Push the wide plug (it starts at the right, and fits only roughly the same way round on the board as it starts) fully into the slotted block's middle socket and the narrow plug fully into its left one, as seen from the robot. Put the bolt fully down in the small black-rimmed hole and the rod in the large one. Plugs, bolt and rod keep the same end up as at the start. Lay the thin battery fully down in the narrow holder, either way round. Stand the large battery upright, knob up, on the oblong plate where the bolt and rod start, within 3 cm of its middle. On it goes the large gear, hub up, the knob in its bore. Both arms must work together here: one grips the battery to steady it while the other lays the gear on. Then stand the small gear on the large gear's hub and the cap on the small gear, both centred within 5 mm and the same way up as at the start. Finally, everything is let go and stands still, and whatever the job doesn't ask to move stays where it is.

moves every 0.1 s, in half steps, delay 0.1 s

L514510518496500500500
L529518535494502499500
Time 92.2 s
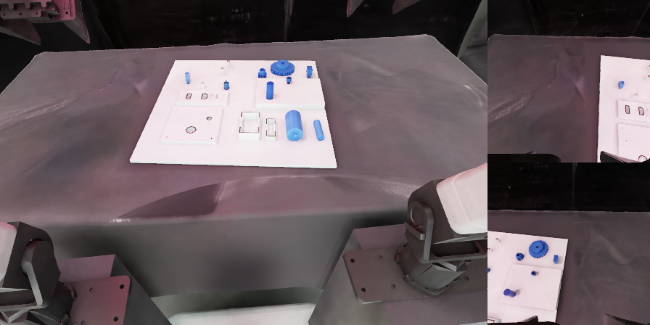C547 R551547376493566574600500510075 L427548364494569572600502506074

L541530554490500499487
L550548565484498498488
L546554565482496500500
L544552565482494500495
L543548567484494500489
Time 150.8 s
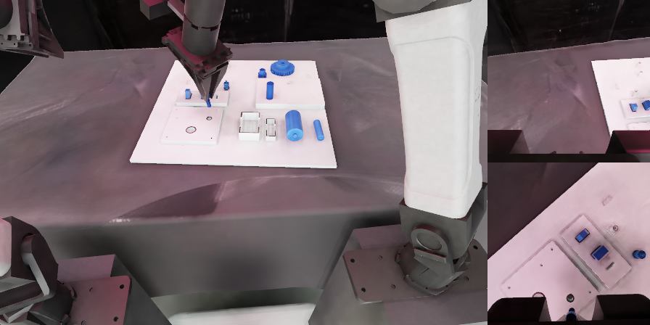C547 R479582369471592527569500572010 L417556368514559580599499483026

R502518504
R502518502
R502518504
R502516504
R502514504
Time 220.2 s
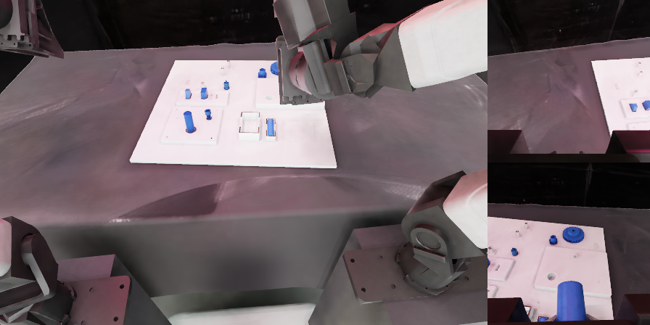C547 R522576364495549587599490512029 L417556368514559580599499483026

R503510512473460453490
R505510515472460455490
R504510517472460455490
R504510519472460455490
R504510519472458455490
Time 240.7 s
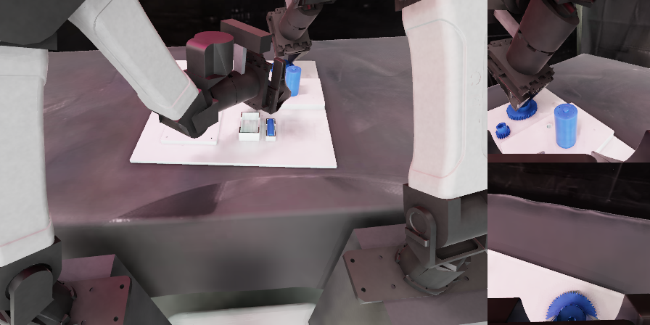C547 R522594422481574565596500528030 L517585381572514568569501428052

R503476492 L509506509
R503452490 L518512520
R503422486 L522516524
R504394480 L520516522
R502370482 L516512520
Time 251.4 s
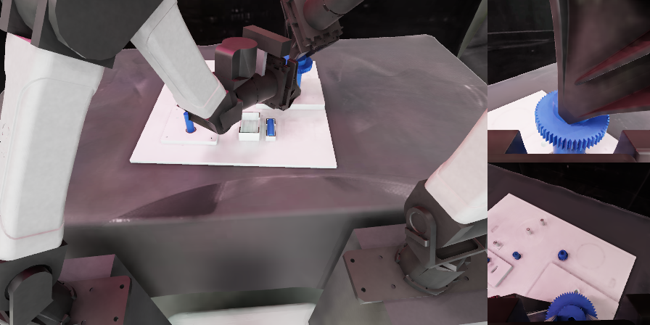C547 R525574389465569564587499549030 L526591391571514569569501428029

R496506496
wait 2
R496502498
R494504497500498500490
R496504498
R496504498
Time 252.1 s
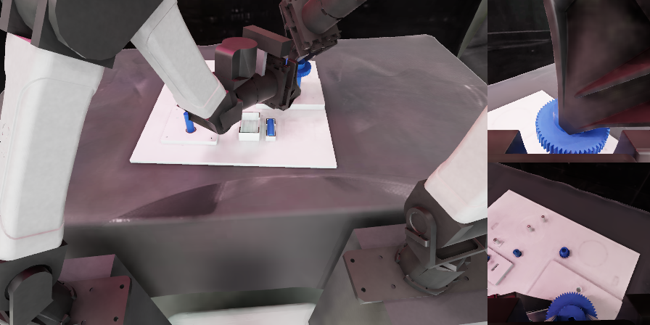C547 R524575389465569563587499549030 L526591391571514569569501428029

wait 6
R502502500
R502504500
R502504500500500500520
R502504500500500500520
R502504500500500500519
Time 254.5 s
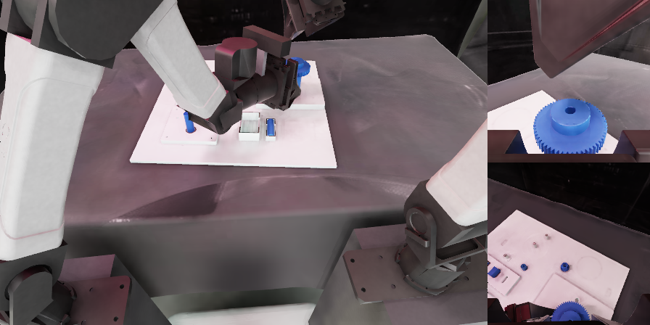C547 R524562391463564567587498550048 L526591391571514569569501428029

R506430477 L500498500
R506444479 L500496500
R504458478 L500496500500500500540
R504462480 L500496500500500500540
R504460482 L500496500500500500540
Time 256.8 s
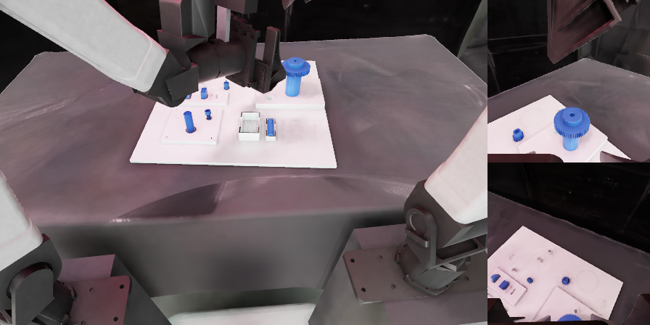C547 R520550397462566565586499551039 L508569377571518569570499428073

R460568558470498483500 L404464474502502502500
R464570553470498483500 L404464472504502504500
R471574549470498481500 L408462473504504502500
R481582532474500483500 L409464471506504503500
R490590517478500484500 L409468469506506505500
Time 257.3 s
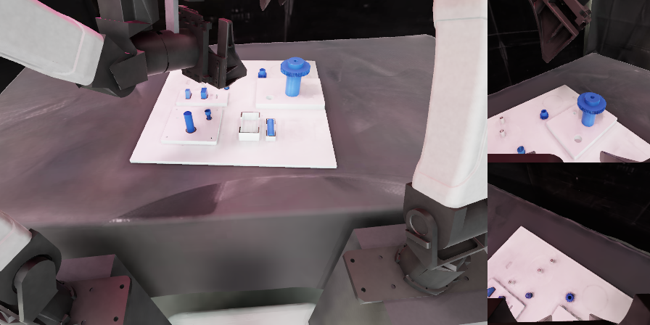C547 R511555410463574557584501554042 L491567374569522569571497430073

R498594504479500486500 L411472467504506504500
R497592506485502488500 L413474465504506504500
R497590508491502491500 L413474465504506504500
R499592508495502491500 L413478463504508504500
R497598508495500491500 L417480463503508506500
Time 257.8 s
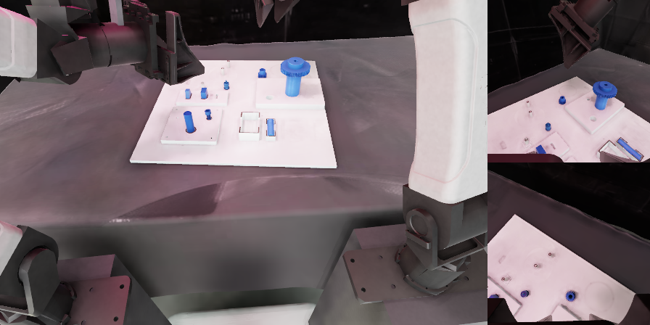C547 R511566410466580549584503554042 L470564371568526569572496431073

R497588514499500494500 L429482465505508507500
R494576519 L443478466506508505500
R492572519 L454474473510508505500
R494568516 L464468480512508503500
R494568516 L469464487514506503500
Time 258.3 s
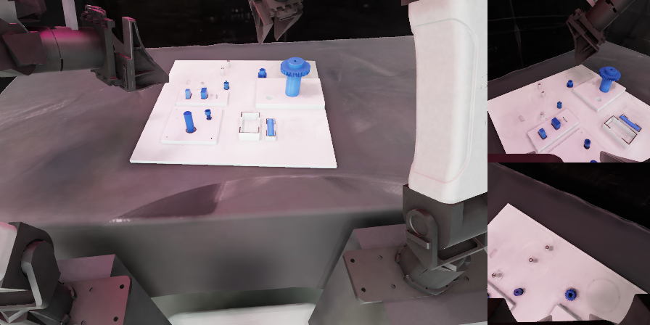C547 R511573410466580549584503554042 L458566366568531566571493430073

R495568514 L473458493516504504500
R495568512499500494500 L474452499519504506500
R497570510499500494500 L476446504521502506500
R497572508499500494500 L475444506523502506500
R497574506497500494500 L476448504521502506500
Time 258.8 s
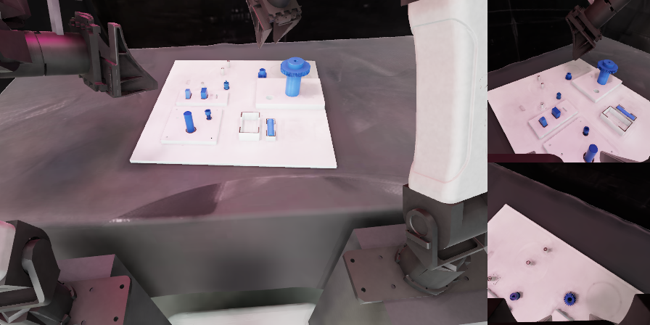C547 R511576411466579550584502554042 L454567364570533564570490429073

R497570506497500494500 L475450506521500506500
R497564508499500494500 L481450506521500506500
R497560508497500494500 L485450509522500504500
R497558506497500494500 L489450509522500504500
R497556506497500494500 L489450511524500504500
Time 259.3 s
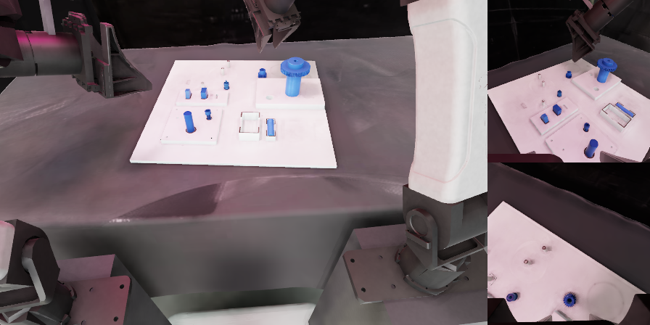C547 R511578411466580550584502554042 L452566363570533563569490428073

R497554506497500494500 L489450511523500506500
R497554506497500494500 L489450513523498506500
R498554504497500494500 L487450513523498506500
R497552506497500494500 L487450513523498506500
R497552506497500494500 L487450513523498506500
R497552506497500494500 L487450513523498506500
R497552506497500494500 L487450513523498506500
R497552506497500494500 L487450513523498506500
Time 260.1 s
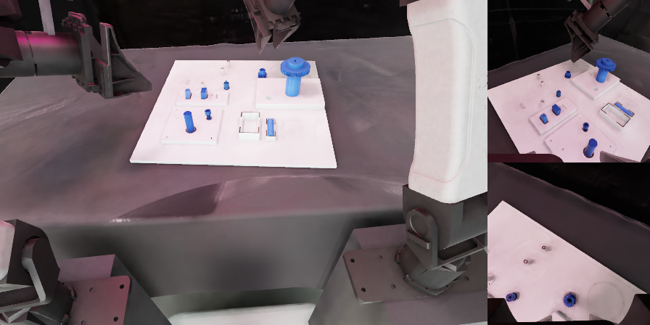C547 R511579411466580550584502554042 L452566363571533563569490428073

R500546502497500494500 L491454513520498504500
R502532498 L493464511516498504500
R502512500 L493468509516498504500
R502500504 L493468509516498504500
R500498504 L493468509516498504500
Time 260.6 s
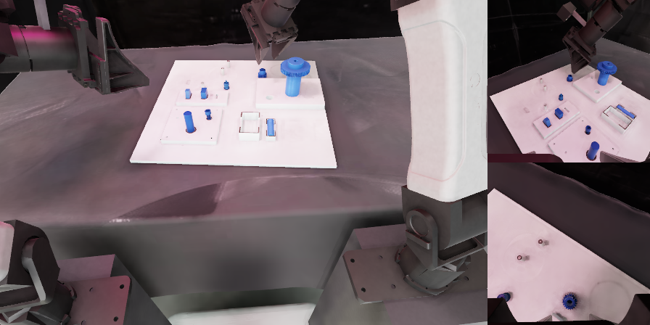C547 R510585411468582548584502554042 L452564363570532564569493428073

L493470509514498503500
L493468509516498504500
L493472509514498503500
L493476509512498503500
L493478511512498503500
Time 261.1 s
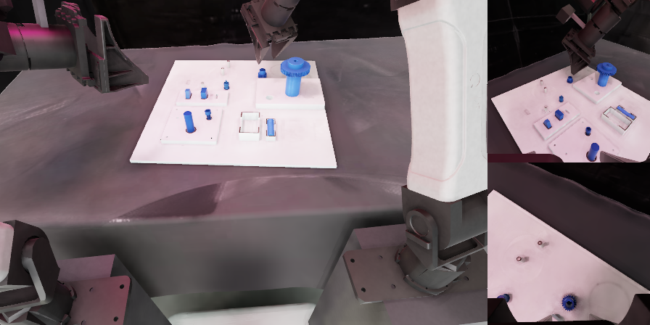C547 R510585411468581548584501554042 L452563363570531564569494428073

L493478511512498503500
L493478511512498503500
L493478511512498503500
L493478511512498503500
L493478509512498503500
L493480509510500503500
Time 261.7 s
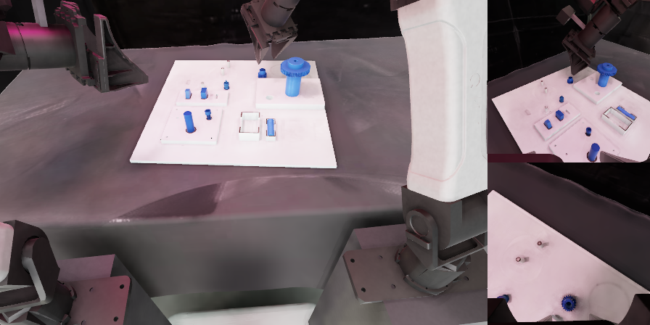C547 R510585411468581549584501554042 L452562363570530565569496428073

L495486508508500501500
L497492506
L500498504
L502498502
hold
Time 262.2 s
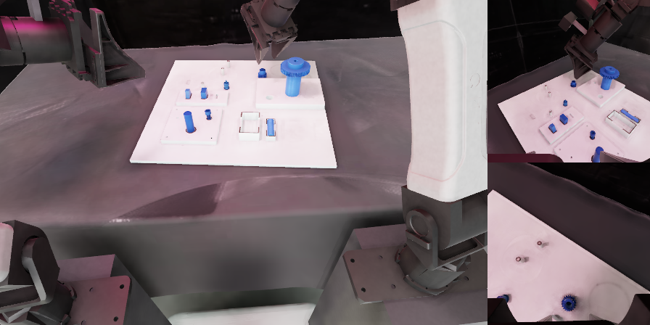C547 R510585411468581549584501554042 L451560364569529566570498428073

hold
R498512504
R495524506
R493534507
R491540509
R493536509500502498500
R495530508 L500504498
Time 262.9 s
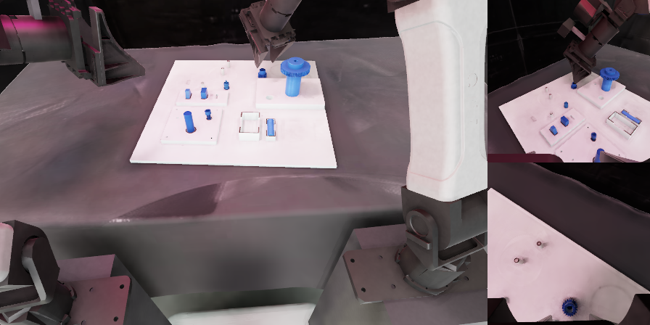C547 R509589412468581549584500554042 L451559365569528566569499428073

R495522508 L500506498
R497520508 L500506498
R499520506 L500506498
R500524504 L500506498
R500524504 L500506498
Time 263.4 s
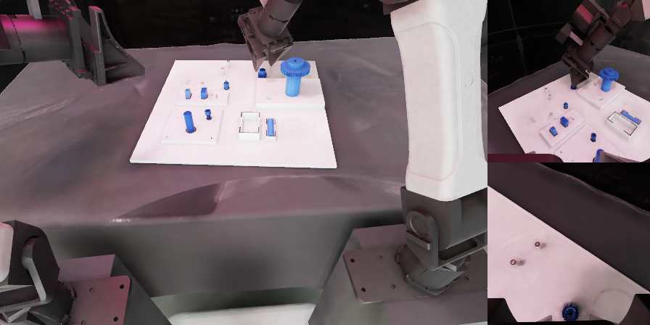C547 R509591413468581550584499554042 L451559365570528566569500428073

R498524504 L500506498
R498524502 L500506498
R500524502 L500506498
R500524502 L500506498
R500520502 L500506498
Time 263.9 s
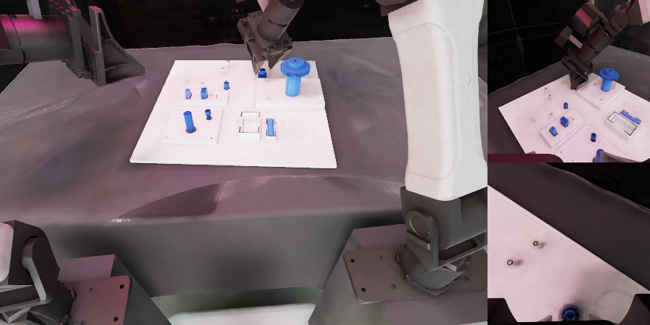C547 R509593413469581550584499554042 L451559365570528566569500428073

R500516502 L500506498
R500514500 L500506498
R500514500 L500506498
R500514500 L500506498
R500512500 L500506498
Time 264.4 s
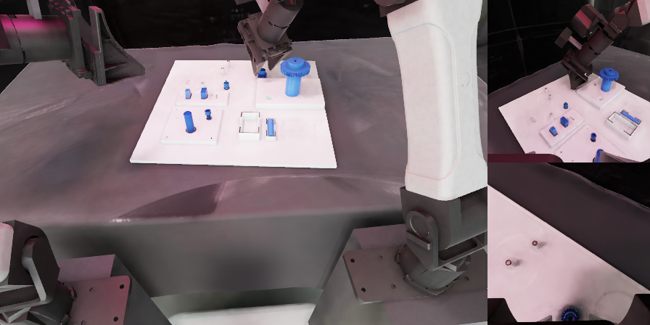C547 R509594413469581550584499554042 L451559364570528566569499428073

R500512500 L500506498
R500512500 L500506498
R500512500 L500504498
R500512500
R500510500
R500510500
R500508500
R500508500
R500508500
R500508500
R500508500
R500508500
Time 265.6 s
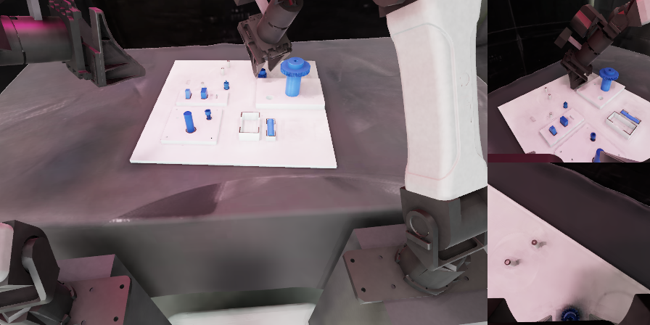C547 R509595413469581550584499554042 L451560364570528566569499428073

R500504500
hold
hold
hold
R500500502500502502460
R500502502500500502460
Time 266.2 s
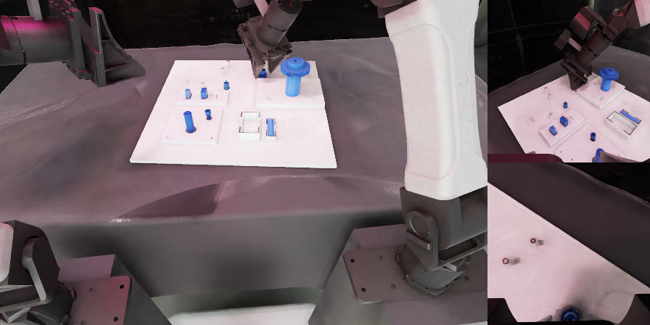C547 R509596413469581549584499554028 L451560364570528566569499428073

R500502502500500502473
R500502500500500502483
R500502500500500502483
R500502500500500502483
hold
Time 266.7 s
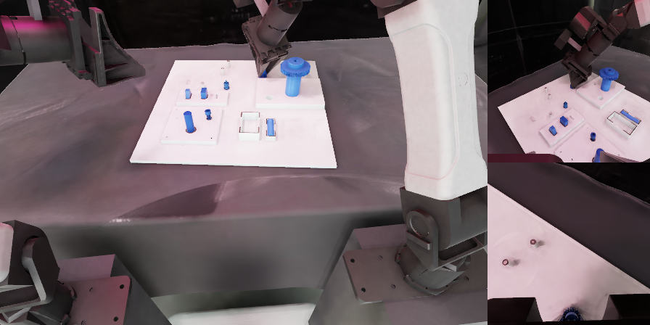C547 R509596413469581550584499554018 L451560364570528566569499428073

hold
R500474498502500502490
R502446500
R502398500506500503490
R502350500510500505490
R502358502512500505490
R507332493508500505490
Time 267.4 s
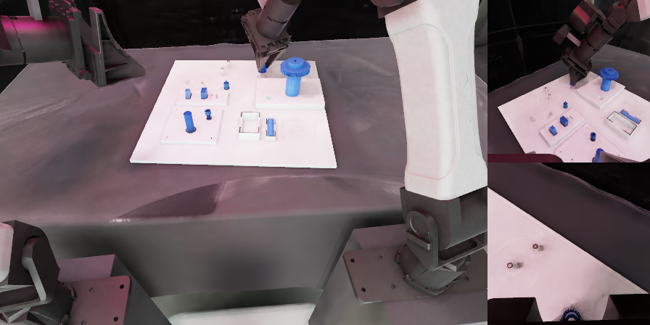C547 R508590414469581550584499554018 L451560364570528566569499428073

R510320481498500502490
R512354477
R530378441496500500490
R553424393488500497490
R566448368486498495490
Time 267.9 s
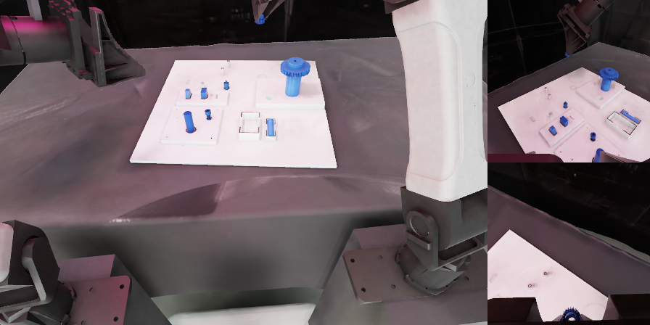C547 R508564416467576556584498554018 L451560364570528566569499428073

R565438378498498500490
R563436396508498503490
R548446428510498503490
R538450440514496505490
R536454439516496506490
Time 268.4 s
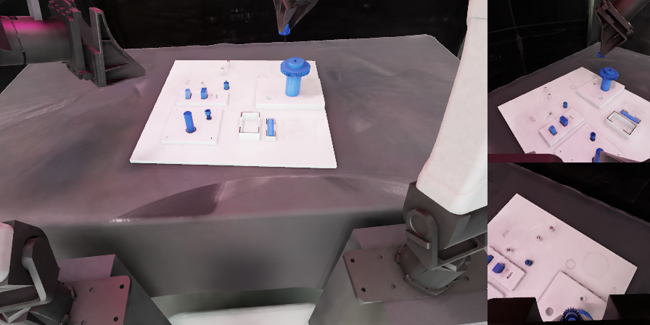C547 R518560394470580551585499553018 L451560364570528566569499428073

R544456426516494506490
R534450445517494508490
R523468472517494508490
R513494491514494505490
R509506495508494505490
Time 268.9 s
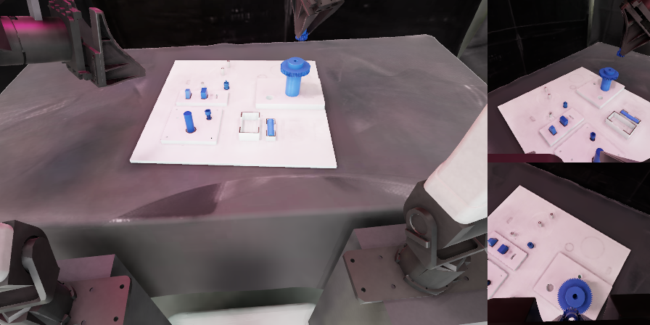C547 R525560383469578554585498553018 L451560364570528566569499428073

R502506504506494503490
R496494516510496505490
R494496523510496505490
R494504519506496503490
R494510516
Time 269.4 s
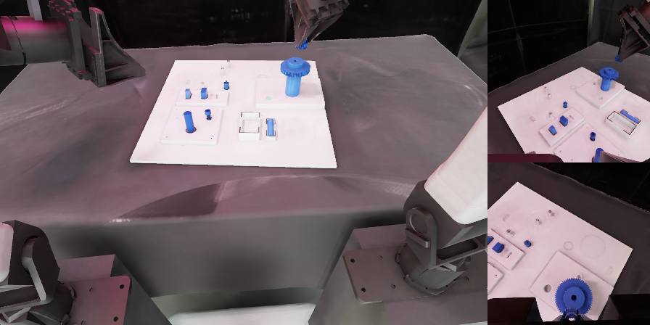C547 R525564385469578555585497553018 L451560364570528566569499428073

R497506510
R497504508
R497504506502496502490
R498506504
R500506502498496502490
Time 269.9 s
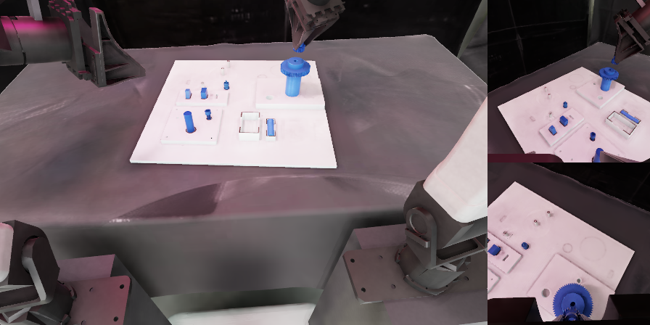C547 R525566386469578555585497553018 L451560364570528566569499428073

R500506502
R500504502498496502490
hold
R500494502
R500490500
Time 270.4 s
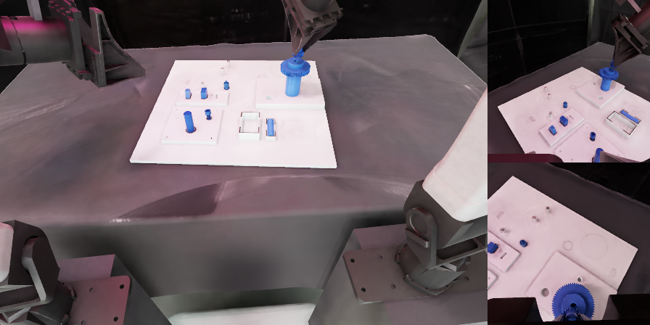C547 R525568387469579553585498553018 L451560364570528566569499428073

R500490500
R500490500
R500490500
R500490500
R500490500
R500490502
R500490502
R500490500
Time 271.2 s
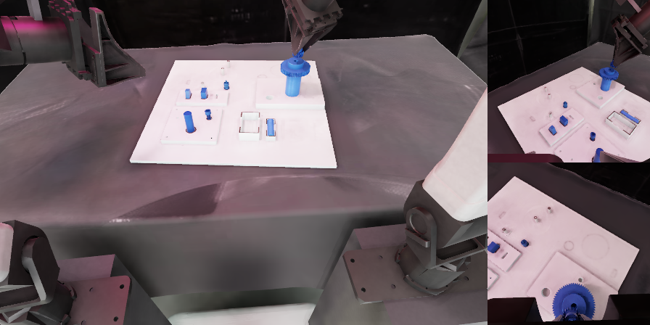C547 R525568387468579552584499554018 L451560364570528566569499428073

R500490500
R500490500
R500494502
R502496504
R501498506
R501502508
R499504510
R499506512
R499508512500500500490
R499510512
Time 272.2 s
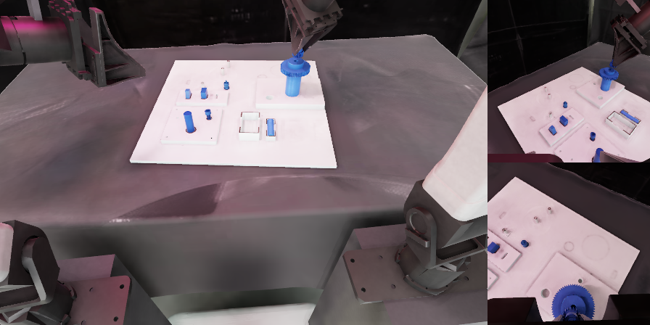C547 R525569387467579552584499554018 L451560364570528566569499428073

R499508512
R499506514
R499504514
R501506514502500500490
R499504512
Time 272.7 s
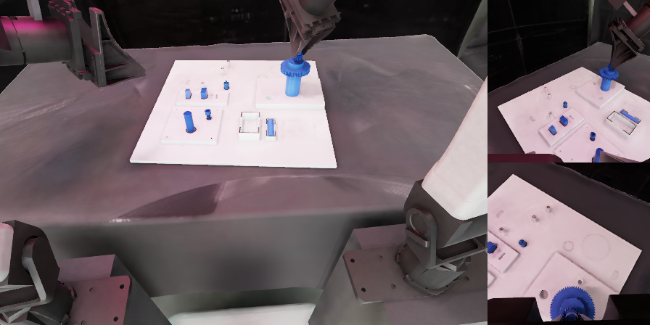C547 R525571388468579552584499554018 L451560364570528566569499428073

R499502510
R499500508
R499498508
R499498508
R499498508
R499498508
R499498506
R499498506
R499498506
R499498506
R499498506
R499498506
R499498506
R500498504
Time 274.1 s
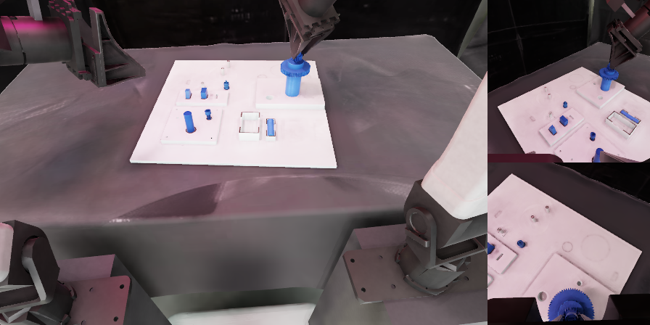C547 R525572389468579552584499554018 L451560364570528566569499428073

R500496504
R500496504
R500496502
R500498502500500500490
R500500502
R500504502498500500490
R500504502
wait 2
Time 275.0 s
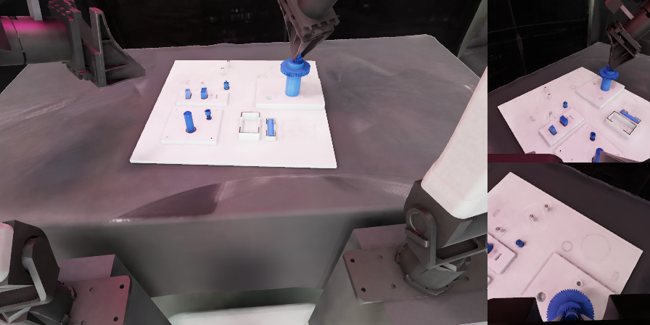C547 R525573389468580551584499554018 L451560364570528566569499428073

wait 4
R500500502
R500502502
hold
hold
R500502500498500498527
R500502500498502498527
R500502498498502498525
R500498496
R500494496
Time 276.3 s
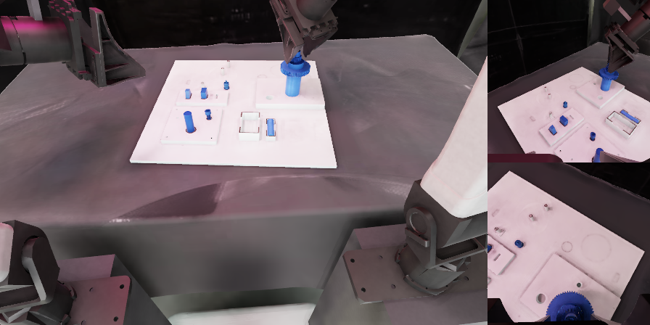C547 R524574390468580550584500554045 L451560364570528566569499428073

R500494496
R500494496
R502494496
R503470494502500500500
R503446494504500500500
R505404490508500503500
R506374482510500503500
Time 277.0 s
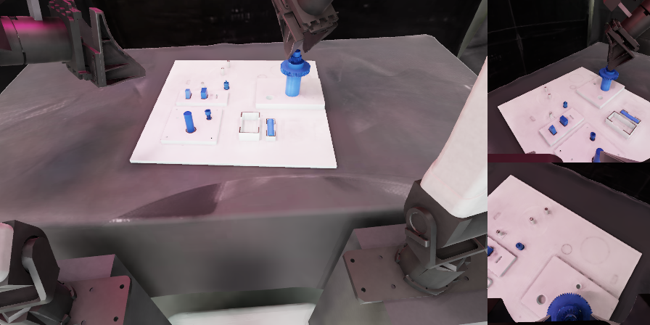C547 R524570391467579551584499554045 L451560364570528566569499428073

R490370479508500503500
R474380477506500503500
R454440481498500500495
R435498483488500497495
R429546491481502494500
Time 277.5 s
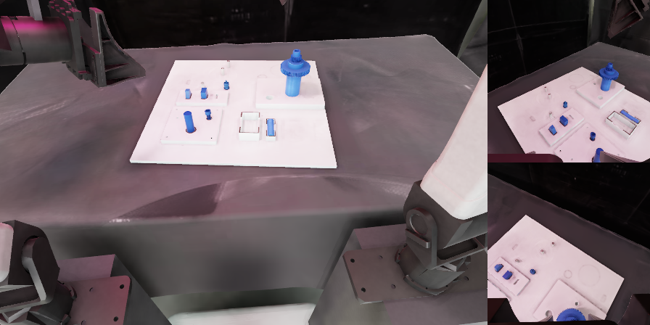C547 R518546394464571560583496555039 L451560364570528566569499428073

R427566503477504494500
R431562509479506494500
R430546513484506494500
R428538515488506497492
R428540513488504497492
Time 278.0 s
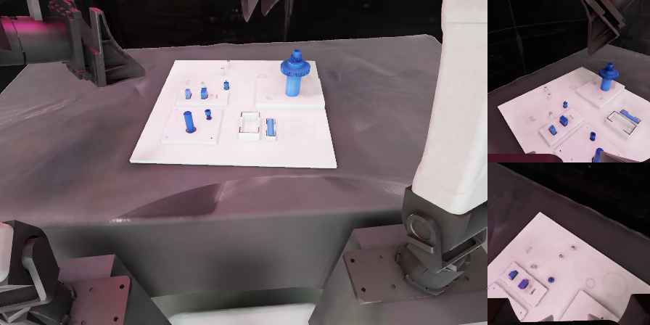C547 R502555397465577553582499557036 L451560364570528566569499428073

R433544511488504497500
R447562507486506495500
R460574502488506495500
R478586498490506495500
R488586501494504497500
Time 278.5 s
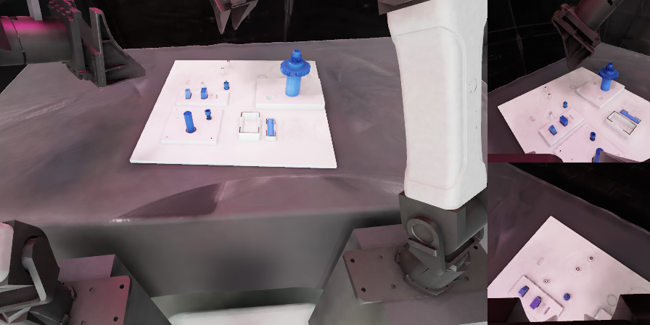C547 R489564400466580549582500557031 L451560364570528566569499428073

R494570501
R494566503
R491560507
R493562507
R493556505
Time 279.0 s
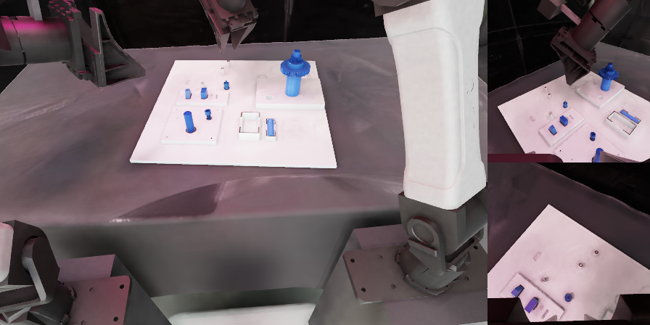C547 R489574399467581548583501556031 L451560364570528566569499428073

R493548505
R493546505
R496548502
R498550500
R498550498
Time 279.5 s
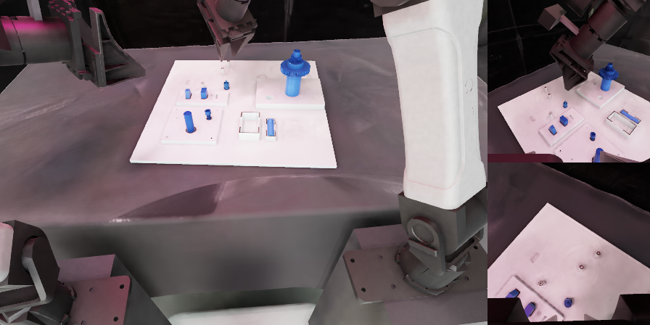C547 R488578400466580549583501556031 L451560364570528566569499428073

R498550498
R498546498
R498540496
R500536496
R501532494
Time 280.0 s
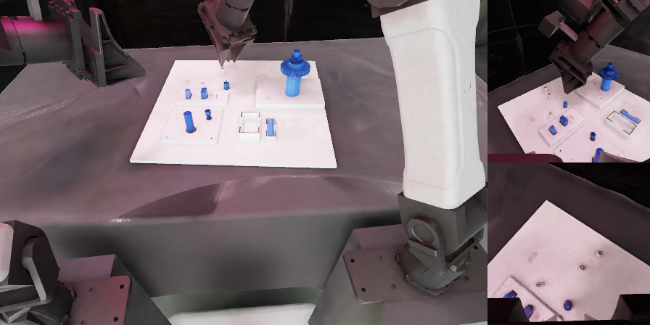C547 R488581401466580549583501556031 L451560364570528566569499428073

R501532494
R501534492
R503534492
R503532492
R501532492
R501532492
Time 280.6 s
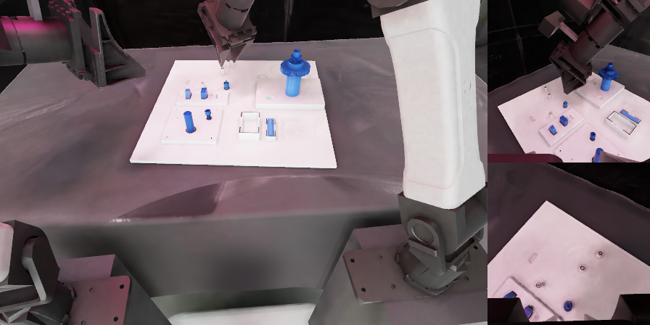C547 R488581401466580550583501556031 L451560364570528566569499428073

R501532492
R503532492
R501532492
R501532492
R498542496
R494554497
R492566497
R492572495496502496500
R493562493
R490550495
R492542497
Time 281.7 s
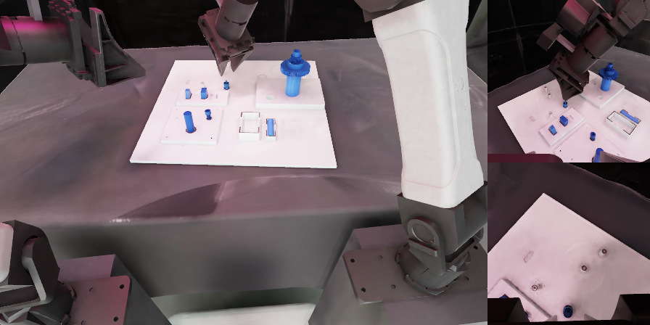C547 R487587402467581549583500556031 L451560364570528566569499428073

R494538497
R497542494
R497544492
R499546490
R499546490
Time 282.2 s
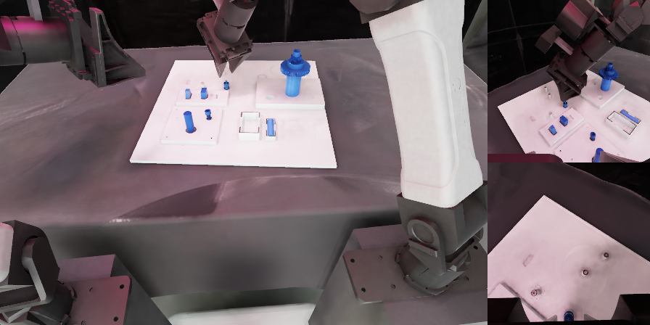C547 R486589403466580550583500556031 L451560364570528566569499428073

R499546490
R499546492
R501544492
R501542490
R501538490
